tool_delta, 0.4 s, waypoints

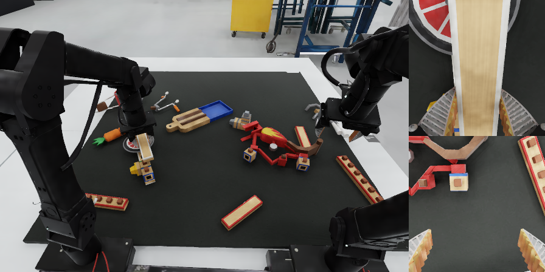R 329 364 423, 7 97 24, 96 0 -28, 70. L -202 474 522, 1 100 6, 93 -3 38, 31. Camera 566, -1 66 76, 100 1 0

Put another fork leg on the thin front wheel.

R500500500 L481490499501498499469
